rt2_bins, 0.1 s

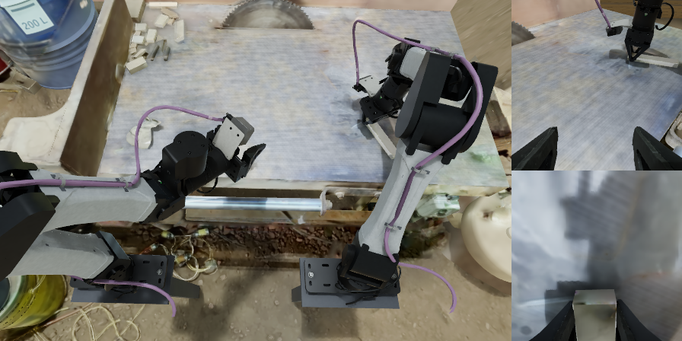R 427 -362 14, 9 4 -100, 42 -91 0, 24. L 267 -31 161, 66 -69 -29, -72 -69 0, 50. Camera -63 -41 726, 41 0 -91, 2 -100 0

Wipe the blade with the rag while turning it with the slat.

0 128 129 136 128 128 127 255 129 127 126 128 128 128 114
